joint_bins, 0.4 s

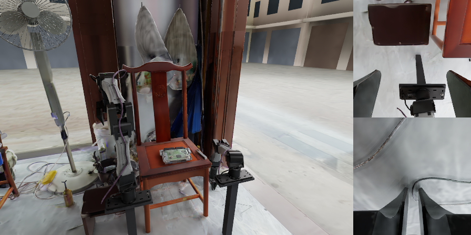R joints -16 198 130 -15 -3 -14, 398 -392 14, 13 2 -99, -3 -100 -2, 13. L joints 11 85 110 -88 5 9, 270 323 733, 46 -1 -89, 0 -100 1, 87. Camera -738 280 1094, 90 -28 -34, -30 -95 0

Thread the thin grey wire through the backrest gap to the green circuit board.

128 128 127 128 128 128 42 128 128 128 128 128 128 255
